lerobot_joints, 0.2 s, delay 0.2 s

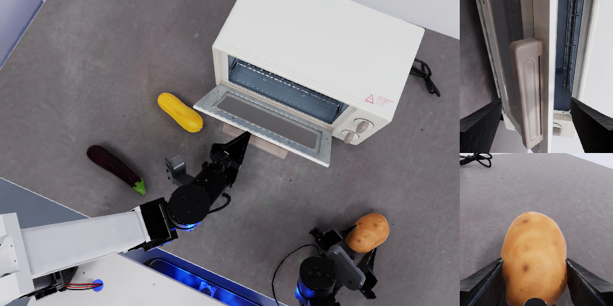R joints 32 104 17 55 54 28, 325 -265 29, 83 -43 -34, -46 -89 1, 57. L joints -43 102 41 50 -30 -96, 389 46 143, 95 -24 -19, 19 -4 98, 64. Camera 231 1 759, 21 10 -97, 40 -92 -1
{"right_j1.pos": 31.5, "right_j2.pos": 103.6, "right_j3.pos": 16.9, "right_j4.pos": 55.3, "right_j5.pos": 54.3, "right_j6.pos": 28.4, "right_grip.pos": 61, "left_j1.pos": -42.9, "left_j2.pos": 101.8, "left_j3.pos": 40.6, "left_j4.pos": 49.8, "left_j5.pos": -29.6, "left_j6.pos": -95.9, "left_grip.pos": 68}

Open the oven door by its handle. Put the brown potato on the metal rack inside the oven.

{"right_j1.pos": 31.2, "right_j2.pos": 99.3, "right_j3.pos": 16.4, "right_j4.pos": 52.1, "right_j5.pos": 53.2, "right_j6.pos": 27.2, "right_grip.pos": 36, "left_j1.pos": -39.8, "left_j2.pos": 100.3, "left_j3.pos": 50.6, "left_j4.pos": 20.2, "left_j5.pos": -24.3, "left_j6.pos": -100.2, "left_grip.pos": 69}
